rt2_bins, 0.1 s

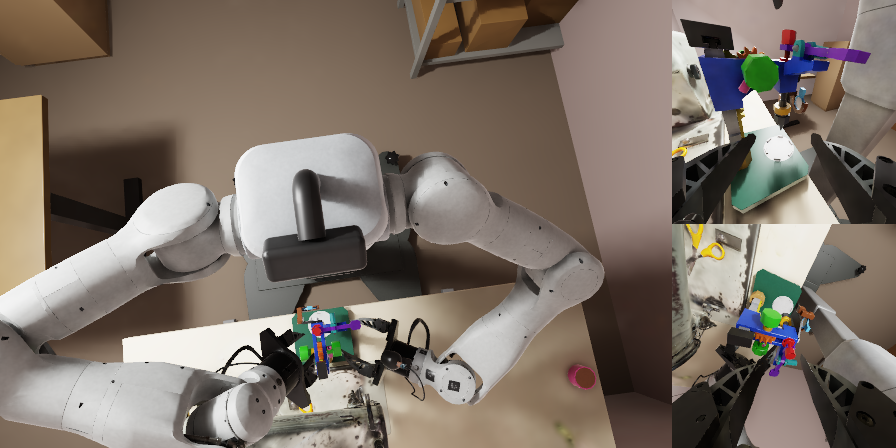R 225 -57 248, -19 37 -91, -92 -38 4, 46. L 237 28 104, -42 -84 -35, -90 43 6, 75. Camera 113 18 1047, -16 2 -99, 14 99 0

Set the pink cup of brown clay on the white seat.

0 129 124 125 138 141 104 112 133 146 126 146 131 144 18
